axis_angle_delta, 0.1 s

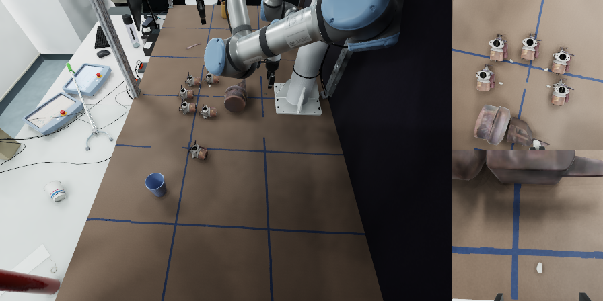R 168 -39 84, 0 0 -100, 3 -100 0, 79. L 528 -36 448, -8 0 -100, 19 -98 -2, 7. Camera 364 1093 1017, 3 -56 -83, -100 -4 -1

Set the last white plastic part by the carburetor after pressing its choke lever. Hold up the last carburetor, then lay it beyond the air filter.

right position: 0.0 0.0 0.0; rotation: 0.78 0.07 0.63 0.1
left position: 4.1 -1.2 -10.9; rotation: 0.12 -0.29 -0.95 3.5; gripper: 0.0
